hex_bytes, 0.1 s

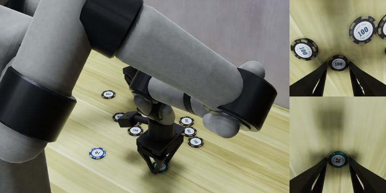R 36 756 810, 0 100 0, 60 0 80, 44. L -1 755 1085, 0 100 1, -83 0 -56, 43. Camera 768, 0 57 82, 100 0 0

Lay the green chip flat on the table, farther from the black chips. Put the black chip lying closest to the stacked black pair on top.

7FC7F87F77F97FB801A2F7FC7FE7FC800800800A2F
